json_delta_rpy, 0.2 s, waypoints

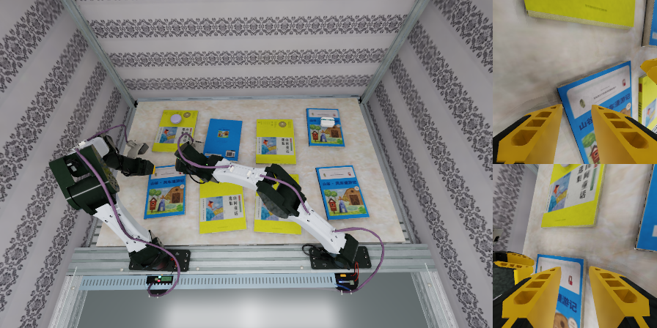R 356 256 43, 49 55 -67, 15 -81 -56, 38. L 331 404 32, 17 -46 -87, -18 -88 43, 38. Camera -102 2 848, 49 1 -87, -1 -100 -1

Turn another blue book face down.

{"right": {"position": {"x": 0.4, "y": -0.6, "z": -25.9}, "rotation": {"roll": -1.0, "pitch": -0.4, "yaw": -1.4}, "grip": 0.40}, "left": {"position": {"x": -7.3, "y": -4.6, "z": -15.5}, "rotation": {"roll": -1.8, "pitch": 1.9, "yaw": 0.0}}}
